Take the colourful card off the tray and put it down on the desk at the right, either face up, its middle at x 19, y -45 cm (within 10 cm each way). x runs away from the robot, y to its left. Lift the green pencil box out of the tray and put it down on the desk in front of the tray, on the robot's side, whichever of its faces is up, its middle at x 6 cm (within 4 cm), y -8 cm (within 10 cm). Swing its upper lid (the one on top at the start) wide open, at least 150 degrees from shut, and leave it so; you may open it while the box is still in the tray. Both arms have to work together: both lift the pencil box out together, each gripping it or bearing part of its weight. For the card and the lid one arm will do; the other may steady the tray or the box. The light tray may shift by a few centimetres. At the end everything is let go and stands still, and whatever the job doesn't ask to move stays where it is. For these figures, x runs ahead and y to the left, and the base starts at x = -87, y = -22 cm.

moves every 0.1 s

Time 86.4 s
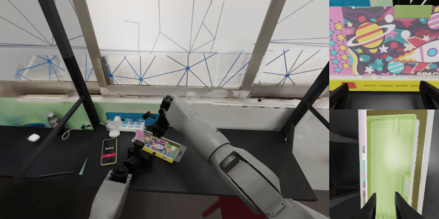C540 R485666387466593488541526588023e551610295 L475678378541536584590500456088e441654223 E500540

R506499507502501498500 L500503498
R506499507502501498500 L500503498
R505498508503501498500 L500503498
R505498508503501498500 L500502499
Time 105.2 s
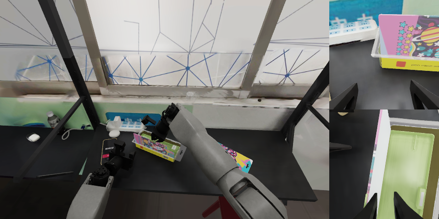C540 R481665380452588500526515595021e556625283 L452673373529538588595501468065e430652217 E500540

R497506489501500502500 L487503497497493500500
R496504489501500503500 L485502499497492501500
R496504488501499503500 L484500500498492501500
R496506487501500503500 L488500500498495501494
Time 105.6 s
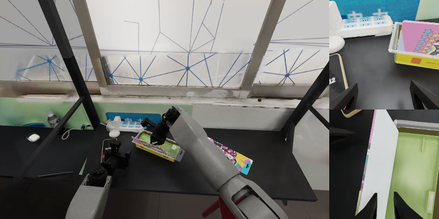C540 R480666377449586502526513596021e556629280 L446673373521541589597500477063e432652216 E500540

R496505487 L491499500498497502494
R496506487501500502500 L491497501498497502500
R498505491 L494497501
R497504492500500502500 L495497501
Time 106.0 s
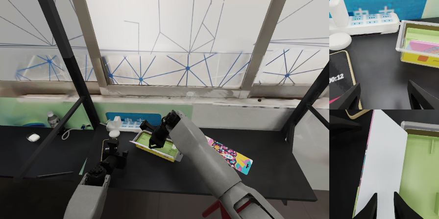C540 R478666374447585504526511596021e557632276 L443673373518544588598501480058e432652216 E500540

R498503492500500502500 L496497501499500502500
R497504491501500502500 L494496501
R496505490501500502500 L494494502499500503500
R497505491 L494495502
